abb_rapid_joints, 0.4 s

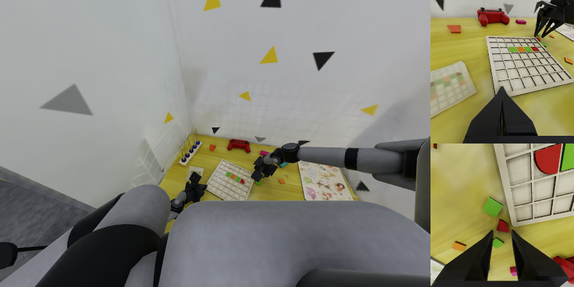R joints -43 55 -73 -100 -38 -2 -56, 411 -195 20, 0 0 -100, 69 72 0, 35. L joints 35 72 -16 -132 30 -1 -7, 336 112 21, 58 -65 -49, -68 -72 15, 0. Torso joints 640. Base. Camera 63 61 626, 69 0 -72, 0 -100 0
T_ROB_R: MoveAbsJ [-42.7,55.0,-73.2,-99.8,-38.1,-2.0,-56.3], vmax, fine, tool0;
T_ROB_R: g_MoveTo 34.6;
T_ROB_L: MoveAbsJ [34.6,72.1,-16.0,-132.2,30.5,-0.8,-7.4], vmax, fine, tool0;
T_ROB_L: g_MoveTo 0.0;
Set_torso [640.0];
Set_base [0.0,0.0,0.0];

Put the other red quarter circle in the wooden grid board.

T_ROB_R: MoveAbsJ [-41.8,54.0,-73.1,-98.5,-38.7,-2.0,-55.9], vmax, fine, tool0;
T_ROB_R: g_MoveTo 34.4;
T_ROB_L: MoveAbsJ [34.5,72.2,-16.2,-132.4,30.4,-0.2,-7.1], vmax, fine, tool0;
Set_base [-0.3,0.0,0.0];
